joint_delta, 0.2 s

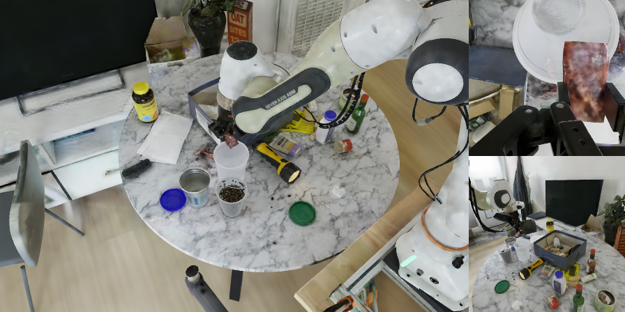R joints 21 17 -1 -120 -4 149 20, 589 213 230, 17 2 -98, -6 100 1, 32. Camera -15 657 1091, 48 -38 -79, -62 -79 0

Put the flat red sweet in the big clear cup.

R505480496434472574492468
